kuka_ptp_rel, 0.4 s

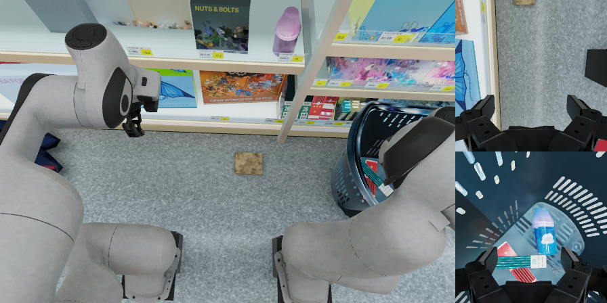R joints -16 7 -33 -148 -34 172 -11, 351 -626 193, 11 -35 -93, -76 -63 14, 75. L joints 0 -41 1 -152 -1 113 45, 341 247 390, 3 -2 -100, -100 0 -3, 85. Camera -14 5 1114, 34 1 -94, 4 -100 1

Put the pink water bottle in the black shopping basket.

R: PTP_REL {A1 4.05, A2 -16.19, A3 3.18, A4 -4.16, A5 -6.08, A6 -13.86, A7 7.71}
